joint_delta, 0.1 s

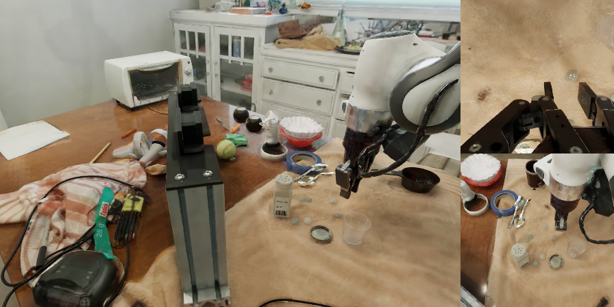R joints -3 -1 -4 -151 -3 151 12, 425 -53 77, 1 -1 -100, 30 95 -1, 33. Camera 380 542 491, 46 -73 -51, -85 -53 -1

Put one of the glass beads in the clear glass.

R508530509514518510494501
